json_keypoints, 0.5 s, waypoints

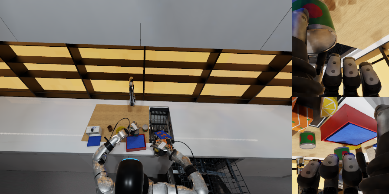R 242 -124 119, -1 54 -84, -74 -57 -36, 57, tips -11 -60 143, -11 -133 145, 3 -82 91, 19 -84 92, 32 -91 84. L 393 22 108, 12 -9 -99, 76 -63 15, 52, tips -7 70 140, -6 136 142, 6 89 85, 19 95 85, 32 100 78. Camera -66 -42 963, 71 -1 -71, 1 -100 3
{"right": {"points": [243.4, -188.6, 219.6, 270.5, -101.9, 132.3, 213.5, -145.8, 104.8], "thumb": [-10.7, -60.2, 143.3], "index": [-10.6, -132.8, 145.0], "middle": [3.4, -82.5, 91.3], "ring": [18.7, -84.1, 91.8], "little": [31.9, -91.1, 84.5]}, "left": {"points": [378.6, 33.6, 226.9, 420.6, -0.2, 113.9, 366.1, 45.0, 102.8], "thumb": [-7.1, 70.3, 140.5], "index": [-6.0, 135.9, 141.8], "middle": [5.9, 88.8, 85.3], "ring": [18.9, 95.1, 84.5], "little": [32.4, 100.1, 78.4]}}

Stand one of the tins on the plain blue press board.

{"right": {"points": [243.2, -188.5, 219.4, 271.1, -101.2, 132.5, 212.6, -146.4, 104.3], "thumb": [-10.5, -60.8, 143.4], "index": [-10.3, -132.2, 145.1], "little": [31.9, -91.1, 84.6]}, "left": {"points": [346.0, 16.0, 232.2, 379.5, -17.2, 118.2, 339.2, 22.7, 109.1], "ring": [18.9, 95.1, 84.4]}}
